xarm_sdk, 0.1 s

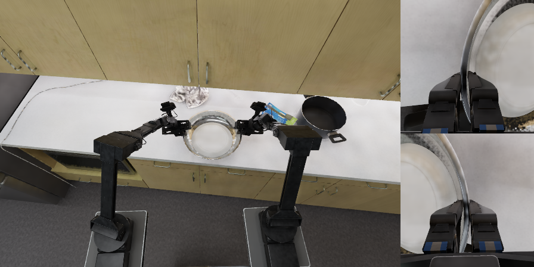R 467 -241 123, 32 34 -88, -4 -93 -38, 7. L 475 48 120, 22 -38 -90, -4 -93 38, 7. Camera -95 -22 1078, 51 -1 -86, -5 -100 -1
right.set_servo_cartesian([467.4, -241.4, 122.7, -157.0, -16.2, -9.2])
right.set_gripper_position(94)
left.set_servo_cartesian([474.9, 48.2, 120.1, 157.2, -12.8, 2.8])
left.set_gripper_position(91)

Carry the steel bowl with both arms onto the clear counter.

right.set_servo_cartesian([469.7, -233.4, 121.6, -157.0, -16.2, -9.3])
right.set_gripper_position(0)
left.set_servo_cartesian([477.9, 55.9, 121.1, 157.1, -13.0, 3.0])
left.set_gripper_position(0)
